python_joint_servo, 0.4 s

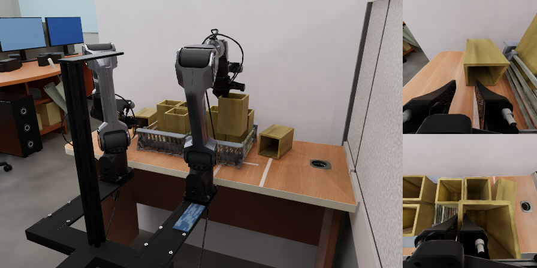R joints 8 70 -62 -4 59 11, 291 -128 220, 47 0 -89, -1 -100 -1, 7. L joints 50 100 -23 52 -48 -16, 312 317 60, 87 10 -48, 11 -99 0, 38. Camera -770 -462 515, 87 35 -36, 37 -93 0
right.servo_j([0.134, 1.216, -1.079, -0.076, 1.033, 0.191])
right.gripper.move(0.007)
left.servo_j([0.876, 1.744, -0.405, 0.908, -0.836, -0.277])
left.gripper.move(0.038)

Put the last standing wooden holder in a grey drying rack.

right.servo_j([0.164, 1.222, -1.054, -0.097, 1.008, 0.219])
right.gripper.move(0.000)
